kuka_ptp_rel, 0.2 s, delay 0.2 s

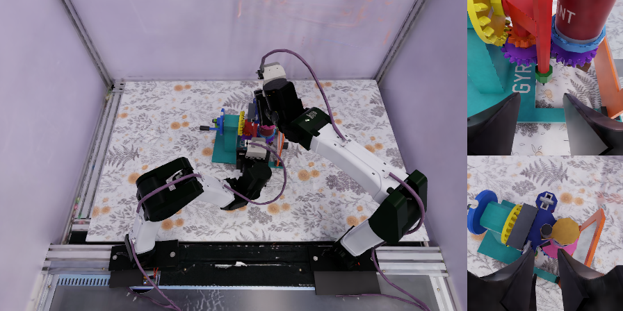R joints 39 88 83 -30 22 10, 373 -66 281, 84 22 -49, 28 -96 5, 27. L joints -68 115 54 39 -57 -16, 334 -33 97, 98 -7 -17, -7 -100 -1, 45. Camera -194 15 965, 51 2 -86, 1 -100 -1

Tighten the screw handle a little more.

R: PTP_REL {A1 0.00, A2 0.11, A3 0.02, A4 0.22, A5 0.07, A6 -0.43}
R: GRIP(27.9)
L: PTP_REL {A1 0.04, A2 0.17, A3 0.17, A4 -0.42, A5 0.41, A6 0.12}
